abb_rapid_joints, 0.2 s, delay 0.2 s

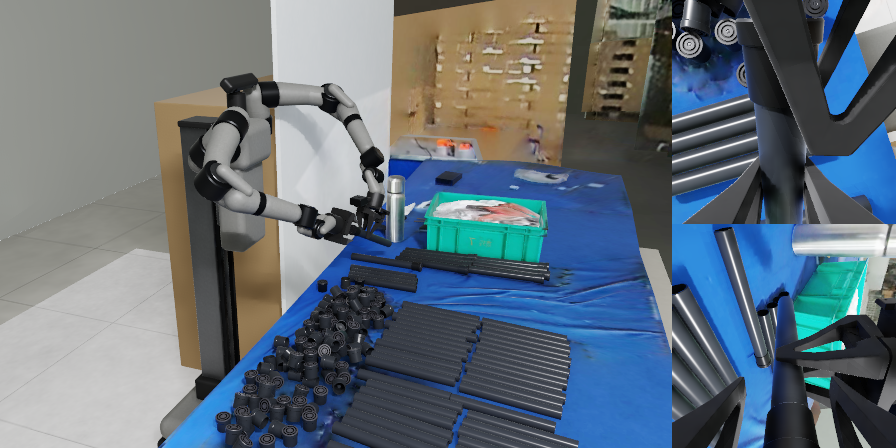R joints -44 61 -72 -119 -48 -16 -2, 366 0 166, 30 84 -46, 14 44 89, 54. L joints -86 35 -101 -88 39 2 -46, 397 39 145, -13 -44 -89, -95 30 0, 24. Camera 898 -1663 826, -31 89 -34, 94 33 0
T_ROB_R: MoveAbsJ [-43.7,61.2,-71.8,-118.8,-48.1,-15.5,-2.2], vmax, fine, tool0;
T_ROB_R: g_MoveTo 53.6;
T_ROB_L: MoveAbsJ [-86.1,35.3,-101.0,-87.9,38.7,1.8,-46.1], vmax, fine, tool0;
T_ROB_L: g_MoveTo 23.7;

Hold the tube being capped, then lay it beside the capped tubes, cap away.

T_ROB_R: MoveAbsJ [-50.7,67.8,-73.4,-123.1,-43.1,-18.8,-13.0], vmax, fine, tool0;
T_ROB_R: g_MoveTo 54.9;
T_ROB_L: MoveAbsJ [-88.3,33.3,-101.6,-90.4,49.5,20.7,-38.2], vmax, fine, tool0;
T_ROB_L: g_MoveTo 10.3;
